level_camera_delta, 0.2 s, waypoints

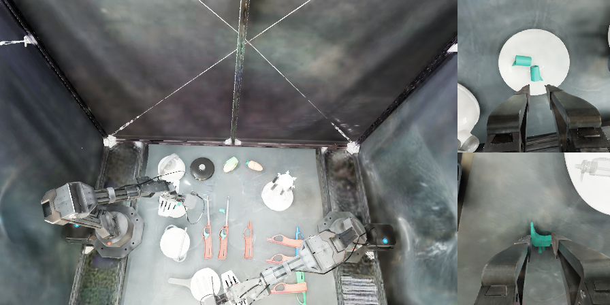R 61 1248 -10, -1 100 0, -43 -1 90, 21. L -203 1203 323, 1 100 0, -22 0 -97, 17. Camera 1264, 3 91 42, 100 -3 0

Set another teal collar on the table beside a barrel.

R500500500500500500491 L499508500499501501501
